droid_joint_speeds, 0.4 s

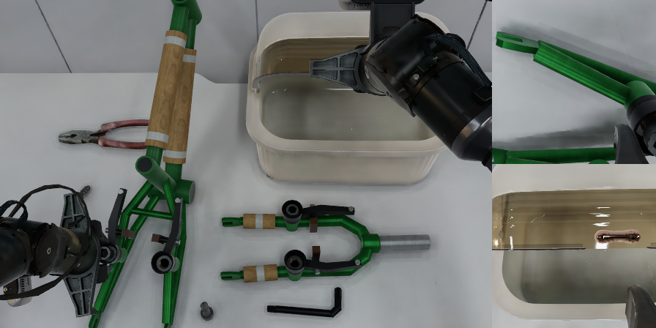R joints 32 106 -102 -29 57 42, 468 -129 319, 64 -1 -76, -2 -100 -1, 12. L joints -10 90 -37 0 19 -109, 299 257 112, 34 -6 -94, 93 19 32, 33. Camera -13 -8 852, 54 6 -84, 3 -100 -5

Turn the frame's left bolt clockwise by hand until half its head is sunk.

[0.00, 0.00, 0.00, 0.00, 0.00, 0.00, 0.88, -0.03, -0.07, -0.04, 0.08, 0.15, -0.10, 0.66]
